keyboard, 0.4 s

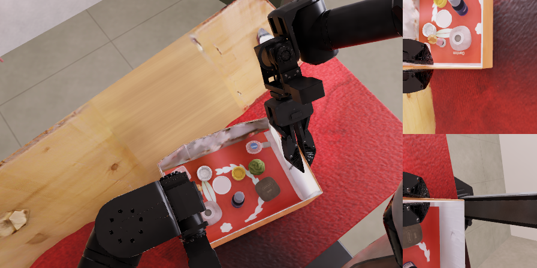R 218 851 281, 30 65 -70, -92 0 -39, 4. L -52 848 194, -9 98 19, -92 -1 -40, 4. Camera 970, 0 92 39, 100 0 0

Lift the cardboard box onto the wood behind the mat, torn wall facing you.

R> a17 s40 e14 x4 L> a30 r1 w27 e14 x4
